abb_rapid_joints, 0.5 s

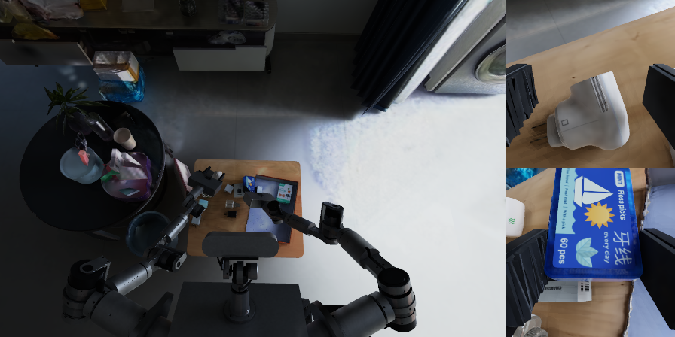R joints -4 86 21 -26 -25 17 124, 501 -20 52, 63 40 -66, 7 -88 -47, 55. L joints 5 98 -106 -24 34 11 -14, 582 160 65, 68 -31 -66, -42 -91 0, 72. Camera 63 -20 1529, 35 -1 -94, 2 -100 1
T_ROB_R: MoveAbsJ [-4.3,85.5,20.8,-26.4,-25.0,16.8,124.2], vmax, fine, tool0;
T_ROB_R: g_MoveTo 55.2;
T_ROB_L: MoveAbsJ [5.2,97.6,-106.2,-23.8,33.7,11.2,-14.0], vmax, fine, tool0;
T_ROB_L: g_MoveTo 72.0;

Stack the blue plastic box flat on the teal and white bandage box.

T_ROB_R: MoveAbsJ [2.7,74.9,8.2,-55.7,1.7,44.3,109.6], vmax, fine, tool0;
T_ROB_R: g_MoveTo 14.0;
T_ROB_L: MoveAbsJ [13.8,106.2,-111.6,-45.3,45.2,17.2,-19.3], vmax, fine, tool0;
T_ROB_L: g_MoveTo 56.1;
